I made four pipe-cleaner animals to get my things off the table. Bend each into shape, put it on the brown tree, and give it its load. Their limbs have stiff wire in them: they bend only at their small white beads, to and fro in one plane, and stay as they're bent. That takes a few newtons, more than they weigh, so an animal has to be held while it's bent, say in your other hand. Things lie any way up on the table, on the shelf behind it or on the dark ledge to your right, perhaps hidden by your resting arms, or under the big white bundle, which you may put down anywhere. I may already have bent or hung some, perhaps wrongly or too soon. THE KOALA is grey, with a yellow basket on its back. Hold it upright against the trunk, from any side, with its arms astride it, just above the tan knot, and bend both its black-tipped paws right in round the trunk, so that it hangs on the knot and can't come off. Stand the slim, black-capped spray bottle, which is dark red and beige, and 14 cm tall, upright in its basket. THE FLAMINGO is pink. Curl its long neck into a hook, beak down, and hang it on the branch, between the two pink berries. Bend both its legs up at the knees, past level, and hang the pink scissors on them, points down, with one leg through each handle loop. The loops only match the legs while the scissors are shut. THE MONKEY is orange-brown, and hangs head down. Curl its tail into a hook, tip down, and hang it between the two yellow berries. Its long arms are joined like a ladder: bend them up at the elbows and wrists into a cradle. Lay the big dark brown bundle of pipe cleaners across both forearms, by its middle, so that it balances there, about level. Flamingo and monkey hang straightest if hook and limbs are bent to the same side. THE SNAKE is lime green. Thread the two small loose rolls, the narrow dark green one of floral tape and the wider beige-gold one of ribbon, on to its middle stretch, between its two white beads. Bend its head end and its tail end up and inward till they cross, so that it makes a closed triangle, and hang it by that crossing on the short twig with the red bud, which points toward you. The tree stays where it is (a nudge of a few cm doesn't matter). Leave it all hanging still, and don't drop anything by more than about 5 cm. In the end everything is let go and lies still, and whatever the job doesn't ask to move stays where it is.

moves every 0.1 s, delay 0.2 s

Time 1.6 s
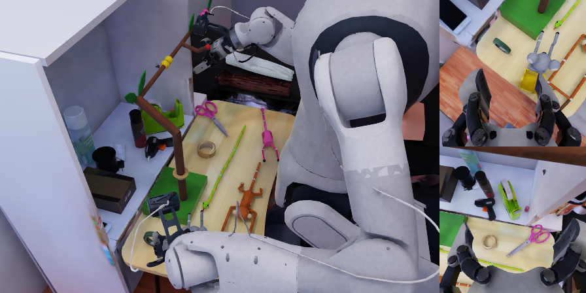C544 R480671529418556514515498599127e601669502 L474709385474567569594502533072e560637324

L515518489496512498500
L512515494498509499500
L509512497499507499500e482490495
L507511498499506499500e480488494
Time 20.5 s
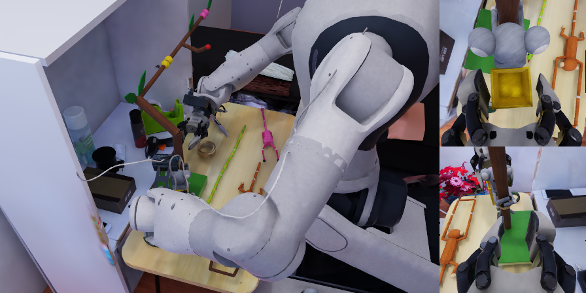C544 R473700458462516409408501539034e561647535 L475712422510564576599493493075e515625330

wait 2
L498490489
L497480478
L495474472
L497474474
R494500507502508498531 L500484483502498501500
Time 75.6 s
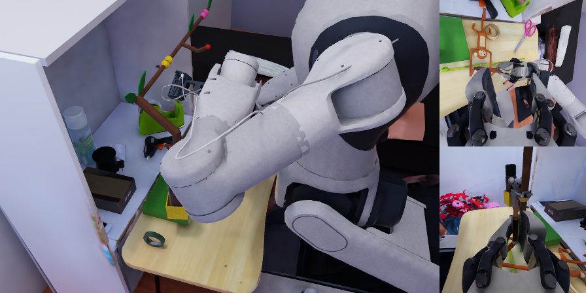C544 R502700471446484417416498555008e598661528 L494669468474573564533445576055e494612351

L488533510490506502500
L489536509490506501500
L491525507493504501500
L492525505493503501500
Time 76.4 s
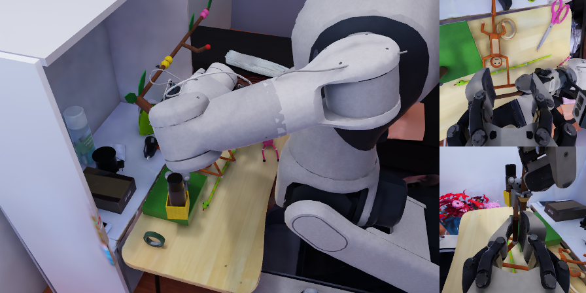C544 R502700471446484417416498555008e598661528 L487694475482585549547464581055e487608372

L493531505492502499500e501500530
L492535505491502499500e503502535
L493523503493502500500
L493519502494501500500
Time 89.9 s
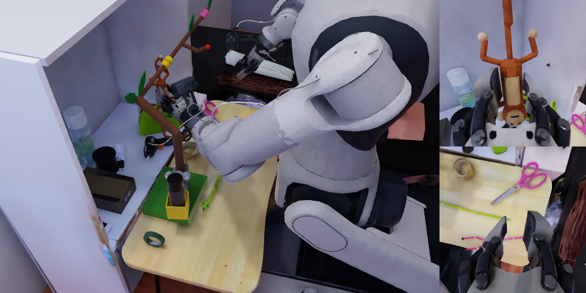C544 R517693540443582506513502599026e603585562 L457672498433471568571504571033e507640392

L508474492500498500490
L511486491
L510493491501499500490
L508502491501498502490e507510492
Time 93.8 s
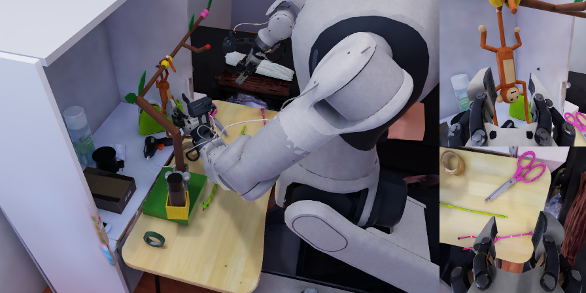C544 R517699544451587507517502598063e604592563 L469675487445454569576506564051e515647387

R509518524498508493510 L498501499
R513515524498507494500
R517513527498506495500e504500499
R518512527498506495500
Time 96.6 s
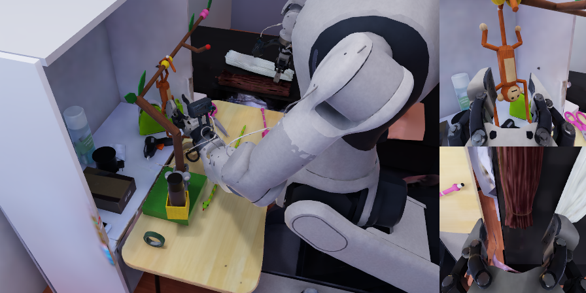C544 R559720580485599508531497595090e602587563 L468675487444454569576505565051e518650385

R502501499
hold
hold
hold
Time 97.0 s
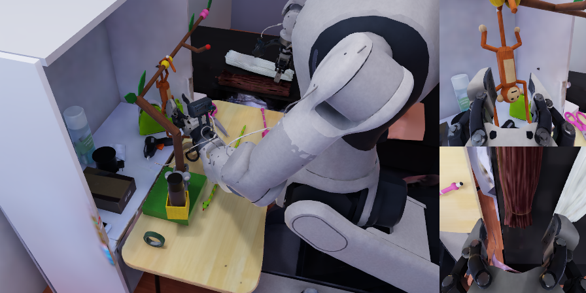C544 R559721580485599508531497595090e603587563 L468675487444454569576506565051e518650385

hold
hold
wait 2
R497513504
R494523507500500502500
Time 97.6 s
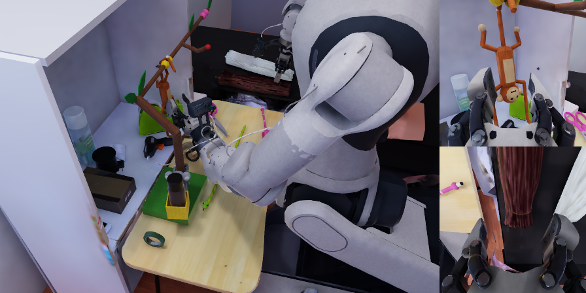C544 R559721580486599508531497595090e604589563 L468675487444454569576506565051e518650385

R494520507
R495516506
R495515505
R496514504
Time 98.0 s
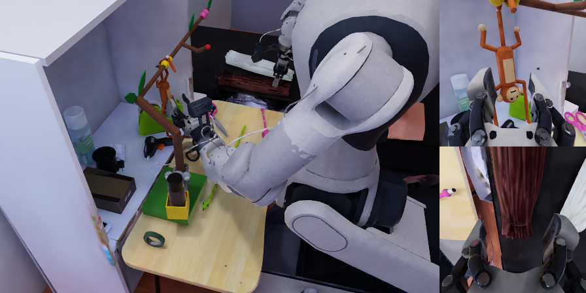C544 R558728582484598508530497595090e607598563 L468675487444454569576506565051e518650385

R496510504
R496507503
R496506502
R497506502
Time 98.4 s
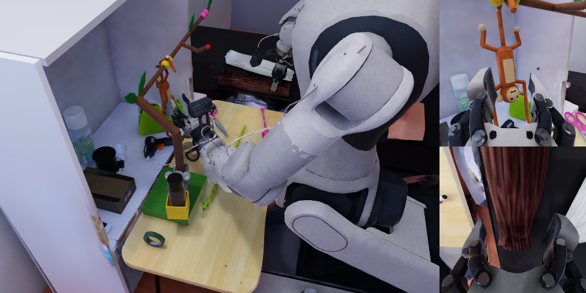C544 R557733583485598508530497595090e612607561 L468675487444454569576506565051e519650385

R497506502
R497506502
R497505502
R497502502501501501460
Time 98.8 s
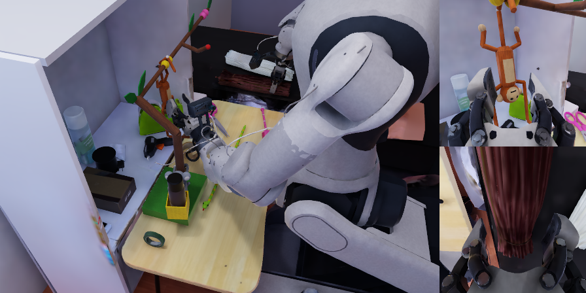C544 R557736583484598508530497595090e614612560 L468675487444454569576506565051e519650385

R498500502501500501460
R499500500500500501460
R500500500500500500460
R500500501500500500460
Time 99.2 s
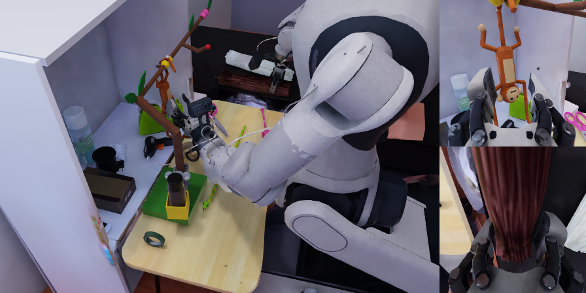C544 R556737584484598509531497595064e615615559 L468675487444454569576506565051e519650385

R500500501500500500460
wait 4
R499480498501499501490 L505485492501499498500
R498461496502497501490 L509471484502498497500
R499464488507490501490 L510472484502499497500
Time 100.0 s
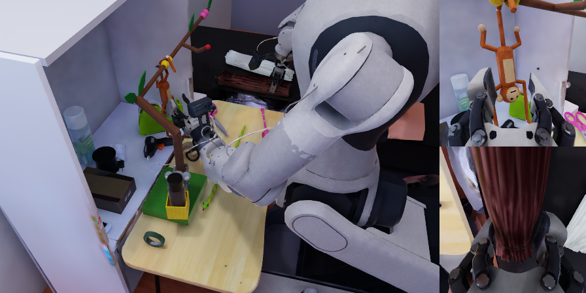C544 R556736583483598508532497595064e613612560 L469674487444454569576505565051e518650384

R502477478510486503490 L508480490
R502484471510485504490 L506485492501500498500
R497483475510486505490 L505486492
R494484475510487506490 L505487492501500498500
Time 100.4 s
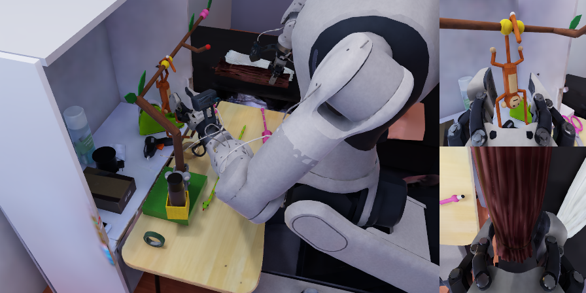C544 R553723579475595517519488597064e603591563 L472665482441455567575501567051e515648373

R494484476511487506490 L505488493
R493485475511487506490 L506488493500500498500
R493486475511487507490 L505489493e503499485
R492487475510488507490 L505489493500500498500e504499485
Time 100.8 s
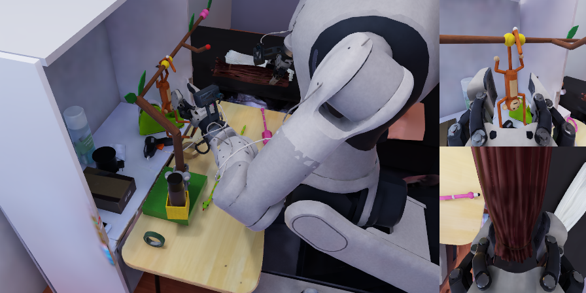C544 R549715571462588527503472596064e599585563 L474661479439456566574499567051e514647368

R492487475510488507490 L503490491
R490487476511488507490 L504489491500500498500
R490488475510488507490 L504490492500501498500
R488488474510488507490 L504490492500501498500
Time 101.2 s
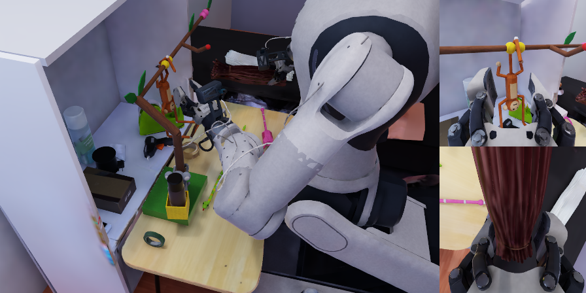C544 R545709562447578534490455589064e598586563 L475656476438458566574497567051e515646363

R488488475511488507490e506518502 L504490492500501498500
R487488474511488507490e523523500 L504490492500501498500e504498486
R486488476510490508490 L503490492500501498500e505498486
R484487477510490508490 L502491490501501497500
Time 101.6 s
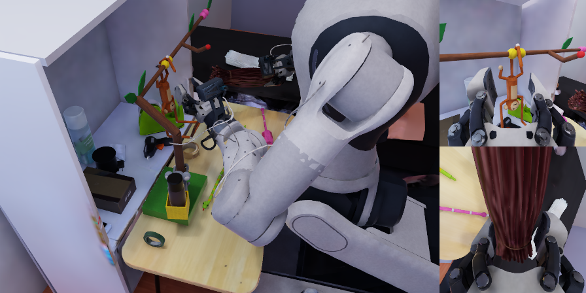C544 R539703553432565534480439576064e599591564 L477653474438460567575495566051e514644358

R483486477511490508490 L502491490
R482486475511489507490 L501491490500501498500
R481486474511489507490 L501491490500501498500
R479486474511490507490 L500490490501502499500
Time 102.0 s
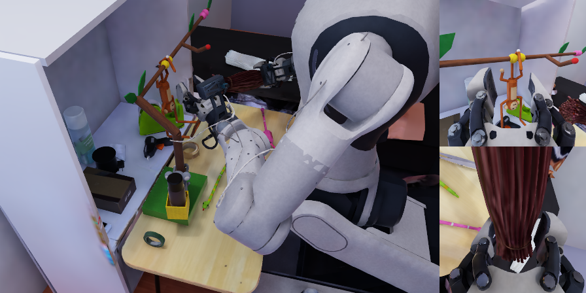C544 R532697543420551532476424560064e609602563 L478649470438462568576492565051e515643353

R479486475511490507490 L500490490e505496486
R486490485506494504490 L499493492e506498489
R486490486506495504490 L499495492501501498500
R480486478510492505490 L499494491
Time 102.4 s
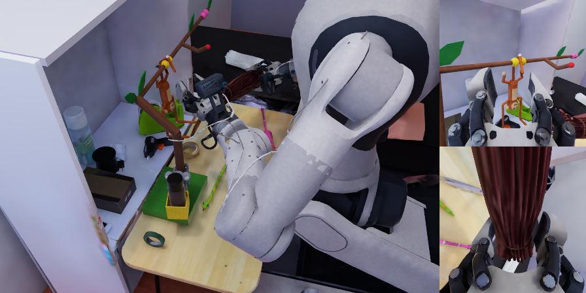C544 R524692532411538526475414544064e615611560 L479646467439462569577491563051e516641348

R483488482508494504490 L498494492
R482487483507495504490 L498494492500501499500
R479485479508493505490 L498493491501502499500
R479485479508494505490 L497492490
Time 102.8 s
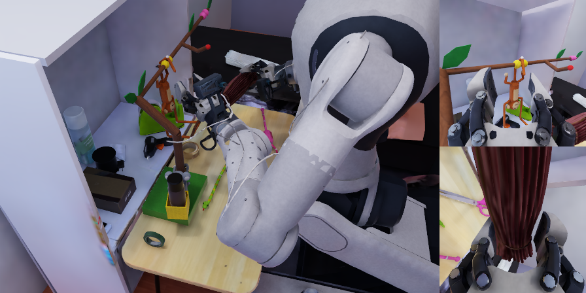C544 R518687525407531521476408530064e619618557 L478644464439463570578489562051e516639344

R483488482507495504490 L497492492
R487491486505497503490 L498493493501501500500
R489492489504497502490 L498494494e504498493
R491494491503498501490 L498495495e504499495
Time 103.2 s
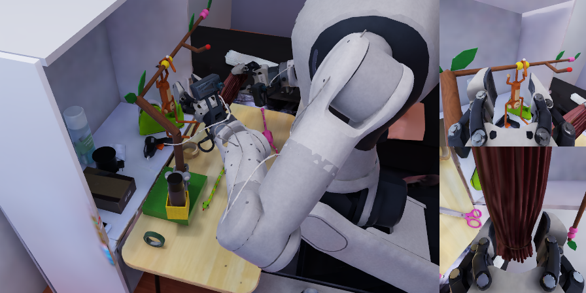C544 R510682517404523516480404517064e621626553 L478642461440463571579488560051e516637341

R493494492502498501490 L498498496
R494495492501498502490 L499498496501501500500
R495495493 L499498496
R496497494502499501490 L499498496
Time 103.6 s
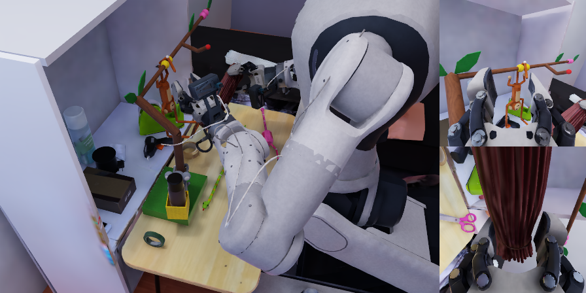C544 R507680514403521515481403513064e621630551 L477641460441462571579487559051e517636339

R495496494 L499498497
R495497495501499501490 L499498497
R497497496 L499498498
R499499498 L500498498
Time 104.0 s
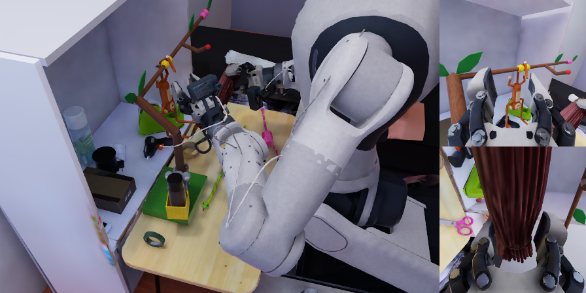C544 R505679512403519514482402510064e621632550 L477640459441462571580487559051e517635339

L500498499
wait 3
R486502500
R473505500500502500490
R465505503500503500490
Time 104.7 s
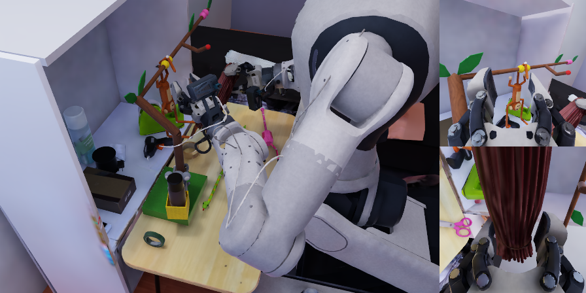C544 R504679511403519513482402509064e621634549 L477640458441462571580487559051e517635338

R464505502499503501490
R465504503500503501490
R466505501500503500490
R473508499
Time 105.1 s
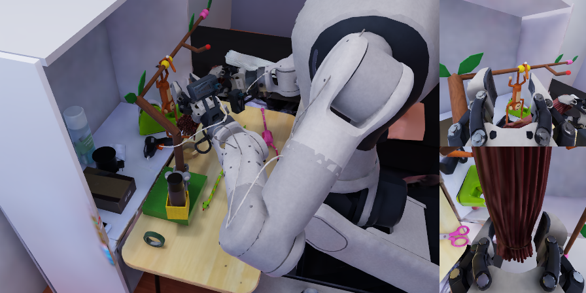C544 R491681512403519516482402510064e616645542 L477640458441462571580487559051e517635338

R480511496
R487516493
R490517491
R492517491
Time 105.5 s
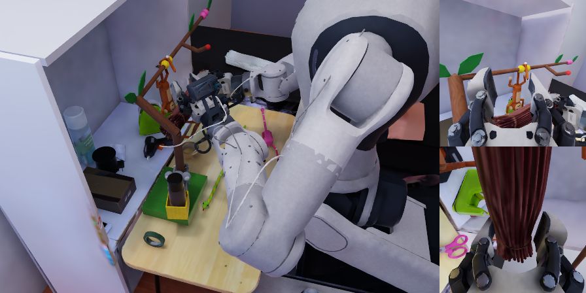C544 R481685511404519518482402511064e609653537 L477640458441462571580487559051e517635338

R492517492
R491516496
R491515499
R490513501
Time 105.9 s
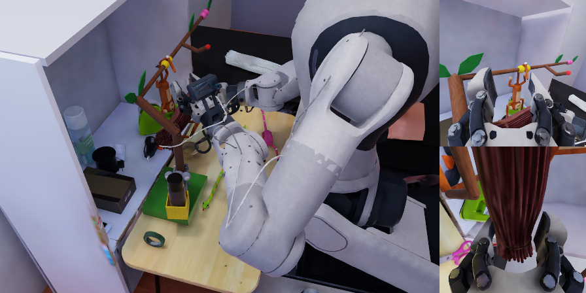C544 R478692508404519518482402511064e606657532 L477640458441462571580487559051e517635338

R491512501
R494507501
R494504502
R492503502
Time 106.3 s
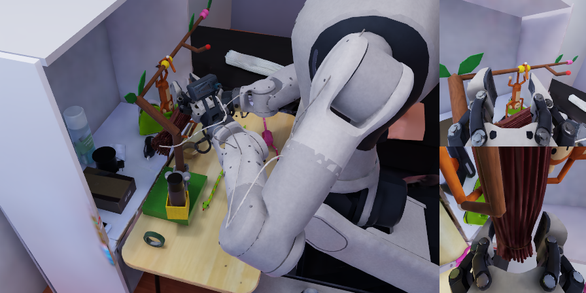C544 R474697508404519518482402511064e603659530 L477640458441462571580487559051e517635338

R492503502
R495502501
R496501501
R495501501
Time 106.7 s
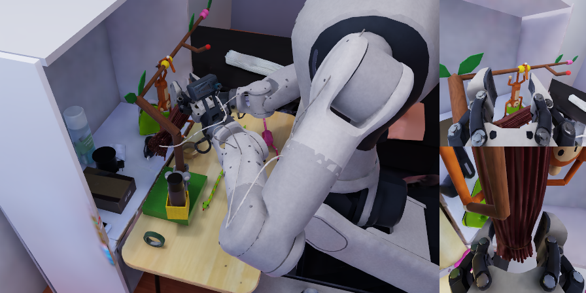C544 R472698509404519518482402510064e601660529 L477640458441462571580487559051e517635338

R493501502
R493502502
R496501501
hold
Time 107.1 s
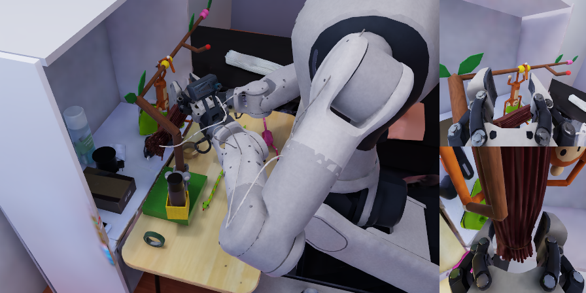C544 R469699509404519518483402510064e599661529 L477640458441462571580487559051e517635338

hold
hold
hold
R500501500499500500526
R500501500499500500526
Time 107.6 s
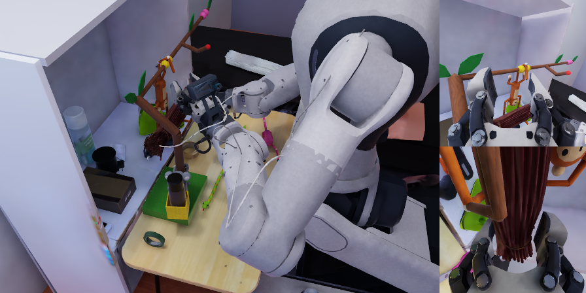C544 R469699509404519518482402510064e599661528 L477640458441462571580487559051e517635338

R500500500500500500522
R500500501500500500506
hold
Re502502496
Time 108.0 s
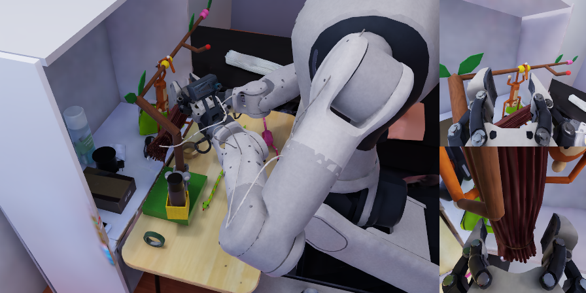C544 R469699509404519518482402511088e599661528 L477640458441462571580487559051e517635338

Re502502496
hold
hold
hold
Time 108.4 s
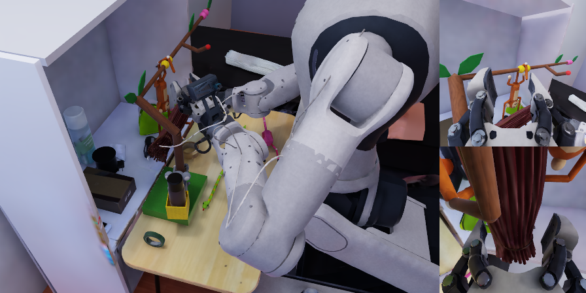C544 R469699509404519518483402511089e599661528 L477640458441462571580487559051e517635338

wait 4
R513497497
R526494494
R534494493
R534493493
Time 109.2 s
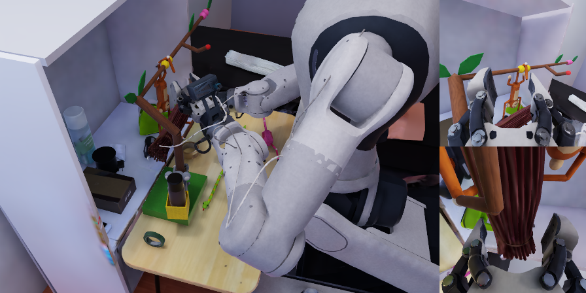C544 R472698509404519518483402511089e602660528 L477640458441462571580487559051e517635338

R535501494500499494472
R536508495500497488472
R527506498500497489481
R526506499500497489500
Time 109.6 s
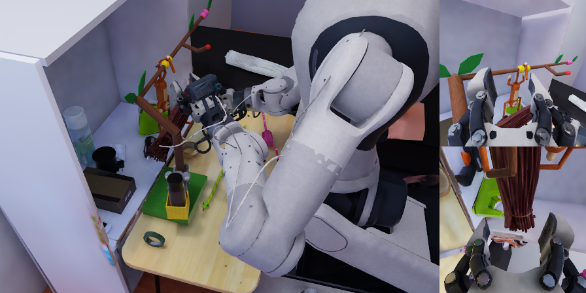C544 R486698507405525517477403511072e611656533 L477640458441462571580487559051e517635338

R531508499499497486500
R525506499500498490500
R524505499500498490500
R531511500499497485500
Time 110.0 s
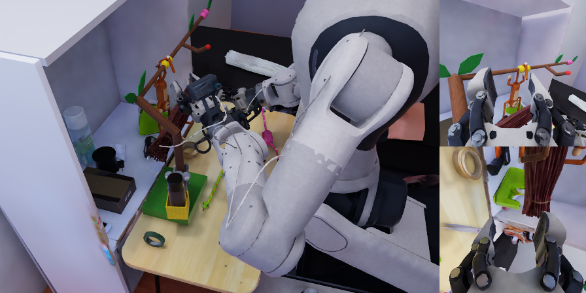C544 R497702506410542513459409510061e616648539 L477640458441462571580487559051e517635338

R521506500500498490500
R520505501500498490500
R528510501499497485500
R532512502500496483500
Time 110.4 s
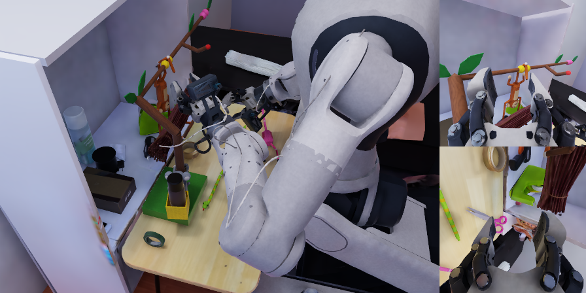C544 R507705506418556510444417509061e619642544 L477640458441462571580487559051e517635338

R532512502500496483500
R532513503500496483500
R531513504500496483500
R531514504500496483500
